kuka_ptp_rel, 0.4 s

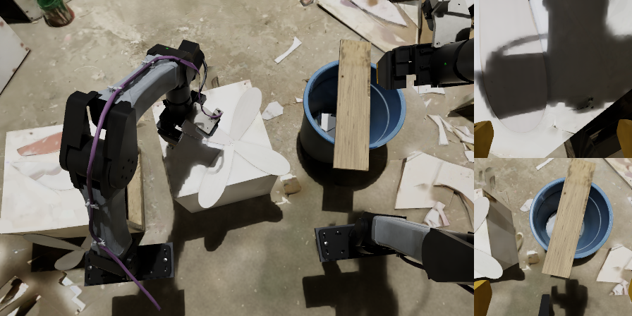R joints -12 77 98 -83 -6 -11, 276 -320 685, 47 1 -88, 2 -100 0, 93. L joints -24 124 91 -65 0 98, 339 127 395, -13 5 -99, -84 53 14, 88. Camera -3 15 1169, 29 -2 -96, -10 -100 -1

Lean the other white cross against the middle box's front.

L: PTP_REL {A1 -0.03, A2 -0.07, A3 -0.12, A4 0.24, A5 -0.09, A6 -0.09}
L: GRIP(88.8)
